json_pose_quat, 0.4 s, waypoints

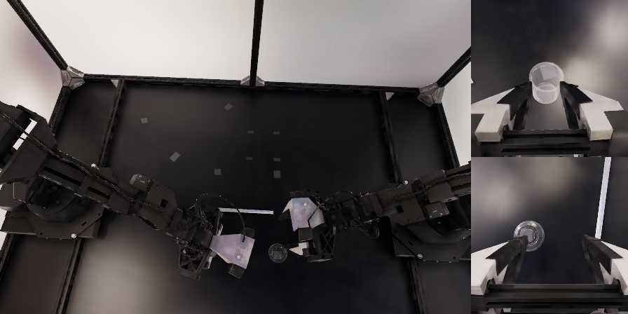R -58 -94 70, -10 60 -79, 99 16 0, 60. L -101 86 48, -2 -11 -99, -97 26 -1, 30. Camera -202 17 782, 42 2 -91, 6 -100 0
{"right": {"position": [-0.058, -0.094, 0.070], "rotation": [0.245, -0.616, -0.719, -0.207], "gripper": 0.060}, "left": {"position": [-0.101, 0.086, 0.048], "rotation": [0.042, 0.606, -0.793, 0.037], "gripper": 0.030}}

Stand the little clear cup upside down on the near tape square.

{"right": {"position": [-0.039, -0.100, 0.084], "rotation": [0.322, -0.605, -0.669, -0.289]}, "left": {"position": [-0.101, 0.079, 0.038], "rotation": [0.000, 0.607, -0.794, 0.001], "gripper": 0.020}}
